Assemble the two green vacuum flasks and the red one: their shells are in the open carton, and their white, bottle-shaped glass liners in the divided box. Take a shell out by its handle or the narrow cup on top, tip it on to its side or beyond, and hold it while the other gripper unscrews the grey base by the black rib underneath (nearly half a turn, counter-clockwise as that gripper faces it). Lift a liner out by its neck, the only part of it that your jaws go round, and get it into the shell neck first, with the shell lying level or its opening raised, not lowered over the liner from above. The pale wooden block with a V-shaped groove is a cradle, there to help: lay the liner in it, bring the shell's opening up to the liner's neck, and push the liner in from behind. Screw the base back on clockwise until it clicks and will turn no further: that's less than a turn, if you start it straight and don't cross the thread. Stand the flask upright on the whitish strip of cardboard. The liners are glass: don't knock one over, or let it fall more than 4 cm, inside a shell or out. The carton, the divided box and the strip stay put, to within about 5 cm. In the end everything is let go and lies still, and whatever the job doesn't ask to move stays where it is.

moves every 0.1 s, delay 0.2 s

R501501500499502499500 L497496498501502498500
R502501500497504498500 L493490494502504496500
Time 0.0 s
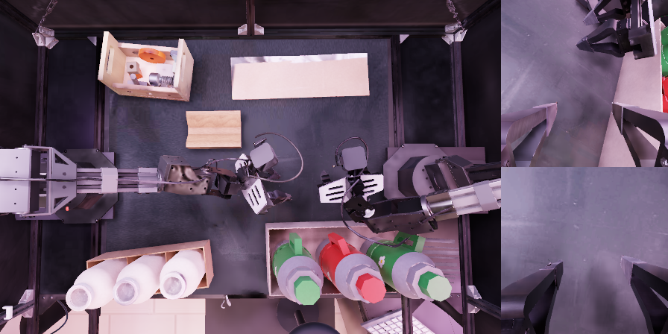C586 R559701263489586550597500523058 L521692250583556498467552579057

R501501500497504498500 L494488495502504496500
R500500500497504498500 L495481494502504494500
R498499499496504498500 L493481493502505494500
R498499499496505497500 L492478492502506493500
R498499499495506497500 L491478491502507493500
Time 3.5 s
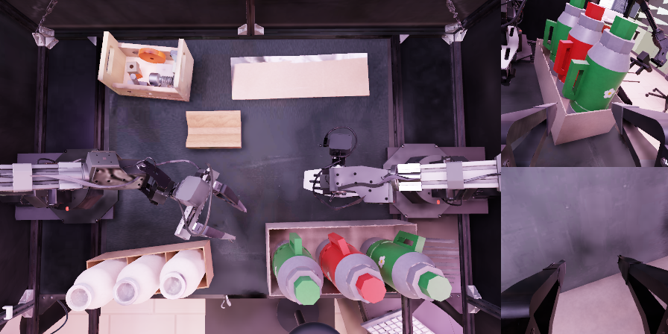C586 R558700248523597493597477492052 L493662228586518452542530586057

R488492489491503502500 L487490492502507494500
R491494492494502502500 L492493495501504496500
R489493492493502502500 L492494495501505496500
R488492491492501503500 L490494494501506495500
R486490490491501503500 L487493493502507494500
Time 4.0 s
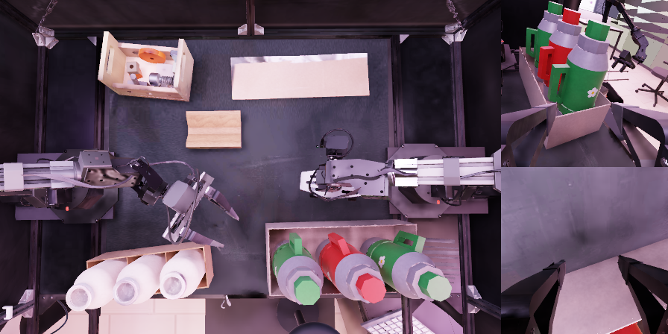C586 R556698244522596481597476492052 L488659225582513445552524582057

R486490489491501503500 L486492492502508494500
R486490489491502503500 L487493492501508495500
R485489489490501503494 L487494492501508495500
R484488489490501504495 L486495492501508495500
R483487489490501504500 L486494492501508495500
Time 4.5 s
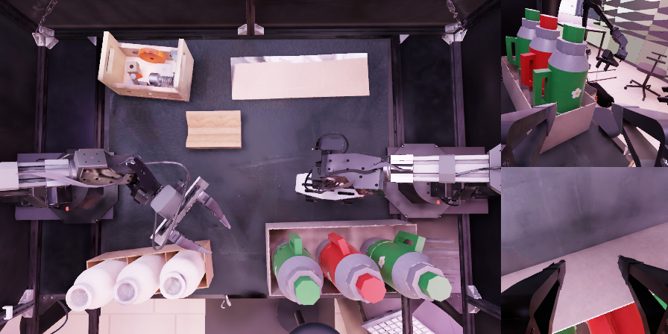C586 R552695240520593469597477494049 L483657221575509435563518576057

R483487489491501504500 L487495492501508495500
R485488489491501504500 L488495493501507495500
R484487490491501505500 L487496492501507496500
R483486491491501505500 L487497492501508496500
R483486490491501505500 L487497492501508496500
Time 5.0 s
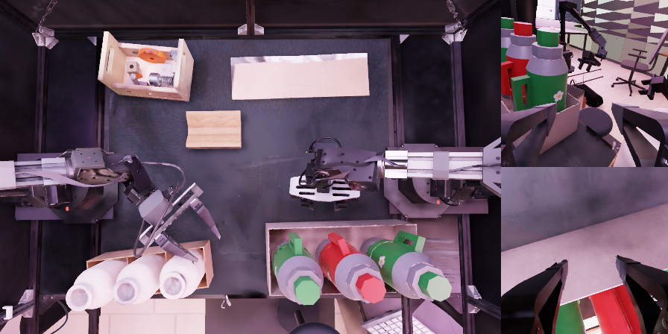C586 R548692235518589458598479496047 L478655217568506427572512568057

R483485490491501505500 L488497493500508496500
R483485490491501506500 L488498492500508496500
R486488493494500505500 L492499495500505498500
R486488494494500504500 L493501496500505499500
R485486493493500505500 L491501495500507499500
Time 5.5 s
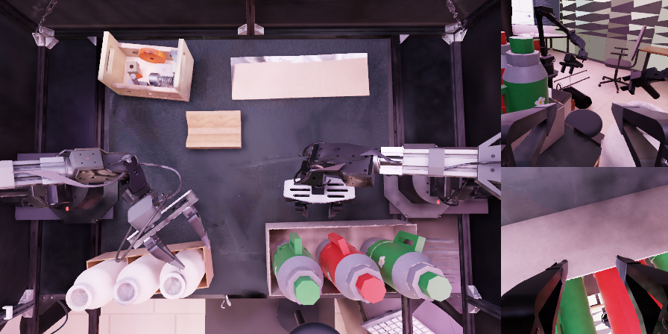C586 R543687231514584447598482498047 L472653213558503419581506559057

R483485492492500506500 L489500493499508498500
R483484491491501506500 L490500493500508498500
R483484492491501506500 L491500494500508498500
R486486494493501506500 L494500495500506498500
R486486495494500506500 L496499496499505498500
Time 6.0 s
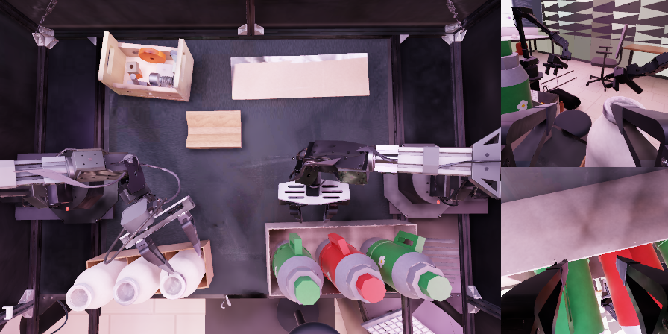C586 R539684228510578439599487500047 L466654209548503412588504548057

R486486495494500506500 L497498497499505498500
R486485495494500505500 L496498496499506498500
R486486496494501505500 L497498497499505498500
R487486496495501506500 L497498497499505499500
R488488496495500505500 L498498497499504499500
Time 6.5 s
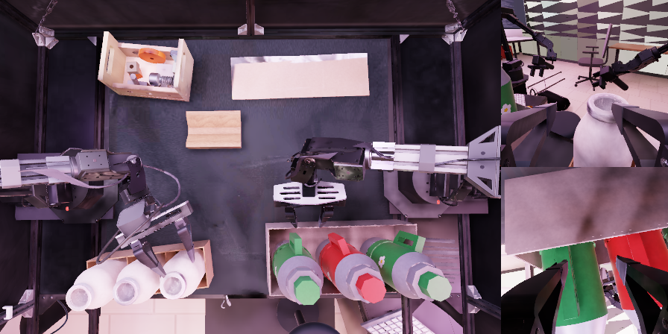C586 R536681226508574433600490501047 L463654208541502409591502541057

R488488496495500505500 L498498497499504499500
R489488497496500505500 L499498497499504498500
R489488498496501505500 L499498497499504498500
R491490498497500504500 L500498497
R491490498497500504495 L501498498
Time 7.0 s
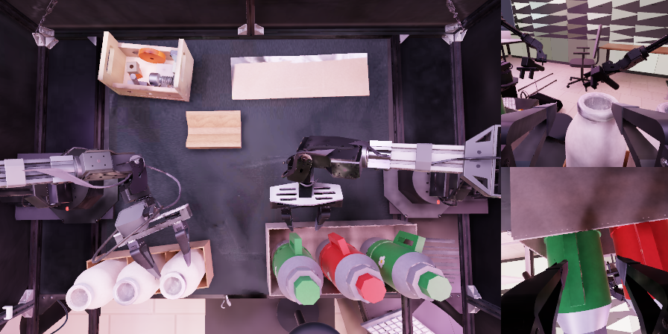C586 R533678225506571430600494502047 L461654206535501406594501535057

R491490498497500504495 L500498498499502499500
R491490498497500504500 L499499497500503500500
R491490498497500504500 L499498497500503499500
R491489498497501505500 L500498497499503499500
R492489498497501504500 L500498496499503499500
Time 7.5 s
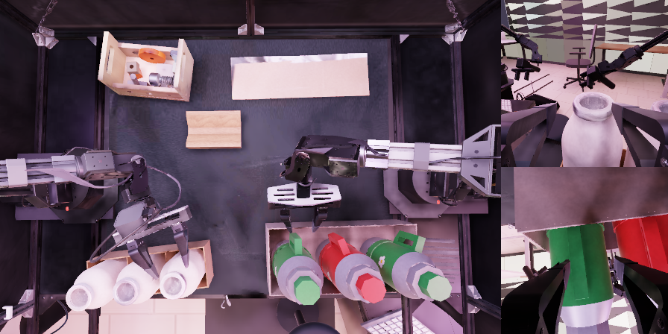C586 R532677224505569427600495502043 L460655206532501405595500532057

R491489499497501504500 L500499496
R491489498497500505500 L499498496499503500500
R491490499497500505500 L500498497499503500500
R492490499497500504500 L500498497499503499500
R491489499497501504500 L500499497
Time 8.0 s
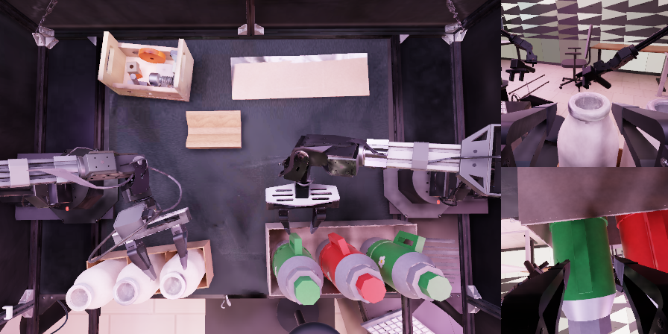C586 R531676223504567426600497502043 L459655205529501404596500529057

R492490499498501504500 L500499497
R492490499498501504500 L500498497499502500500
R493491499498500504500 L501499498
R494492500498500504500 L501498498
R494492500499500504500 L502498498
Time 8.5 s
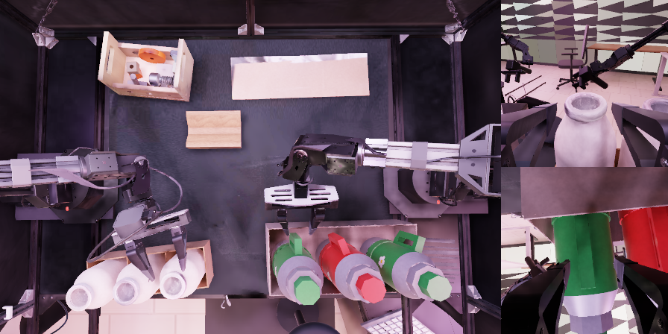C586 R530675223503565424600498502043 L458655204527501404596500527057

R494492500499501503500 L502498498
R495494500 L502498498
R497495500 L502498500
R498496500
R499497500
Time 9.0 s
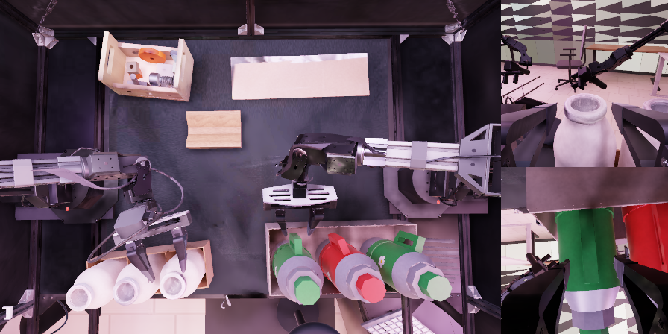C586 R529674223501565424600500502043 L459655204527500404596500527057

hold
hold
hold
hold
hold
hold
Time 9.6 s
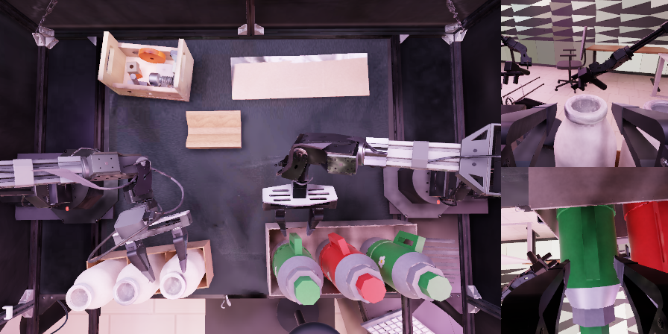C586 R528673223501565424600501502043 L459654204527500404596500527057

hold
R500504496 L501503496
R500508494 L502506493
R501507494 L501506493
R503509491 L501505493
R504512490 L501506492
R504513489 L501507491
R504513490 L501507491
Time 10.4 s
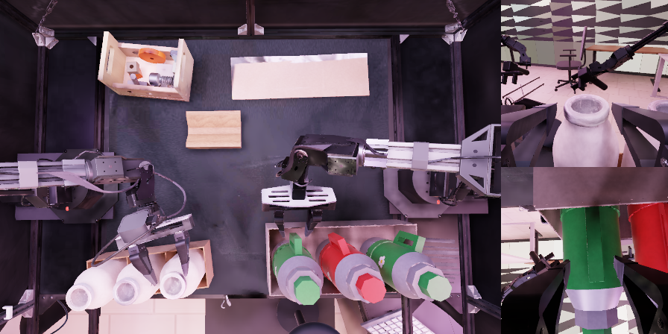C586 R527674221499565424600503501043 L460656201527500404596500527057

R504513490500498498500 L501506493
R504512491 L500506493
R504511492 L500505495
R504510492 L500504495
R504511493 L500504496
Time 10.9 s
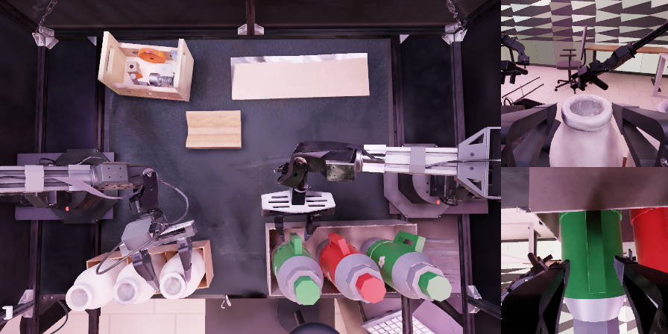C586 R527677219499565424600503501043 L461658198527499404596500527057

R504511493 L499504496
R505511493 L500504496
R505511493 L500504496
R504510493 L500503496
R504511493 L500503496
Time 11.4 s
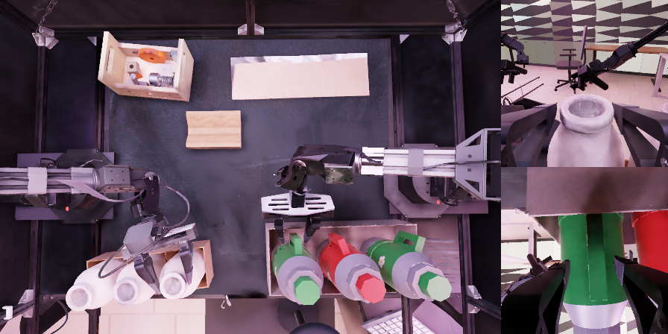C586 R527678218499565424600503501043 L461659196527500404596500527057

R504511493 L500503496
R504511493 L500503496
R505510492 L500503496
R505510493 L500503496
R505511493 L500502497
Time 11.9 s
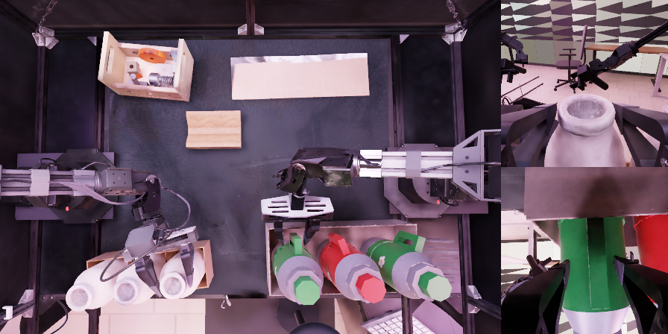C586 R527679216499565424600503501043 L461659195527500404596501527057

R505510493 L500502497
R505510493 L500502498
R505509495 L500502499
R505508496
R505507496
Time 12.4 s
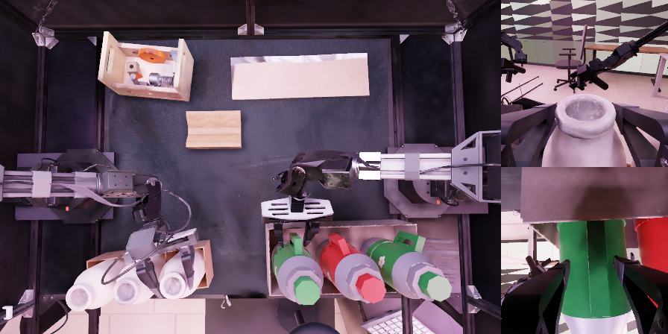C586 R527680215499565424600503501043 L461660194527500404596501527057

R505507496
R504507496
R503505496
R502504498
R501502500
hold
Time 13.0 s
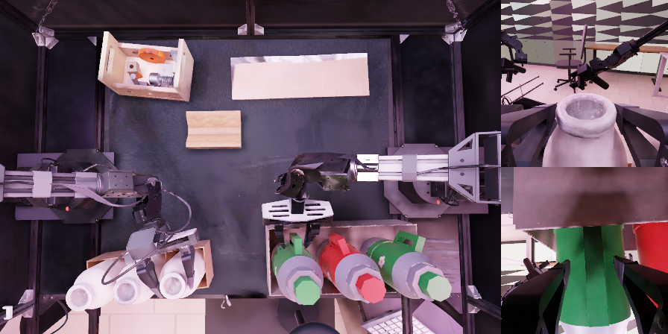C586 R529682214501565424600501502043 L461660194527500404596500527057

hold
hold
hold
R500500500500500501460 L500499500500500499460
R500500500500500501460 L499499499500500499460
R500499500499500500472 L500499500500500500460
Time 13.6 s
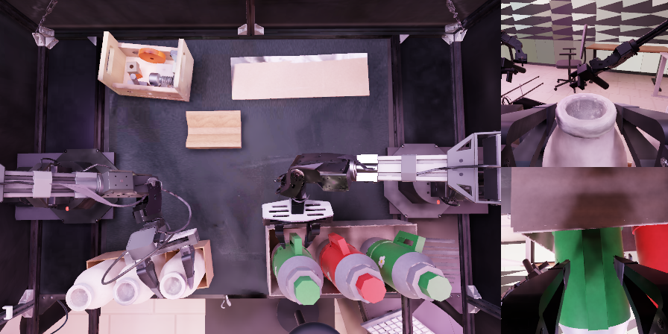C586 R529683214501565424600501502021 L461660194527500404596500527048

R500499500500500500487 L500500500500500500460
R499499501500500501487 L499500500500500500460
R499499500500500501487
R499489500 L500490500
R500481500 L500481500
R499460500 L500461500
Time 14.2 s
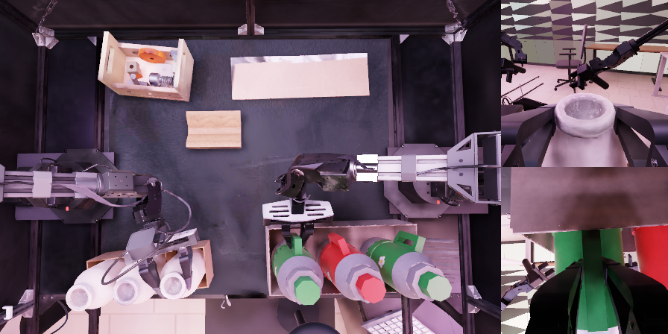C586 R529682214502565424600501503014 L461659194527501404596501527048

R497442500 L501445500
R498430500 L501433499
R498426500 L501428500
R499429502502498505490 L502434503499497497490
R500435504504496507490 L503442507499495496490
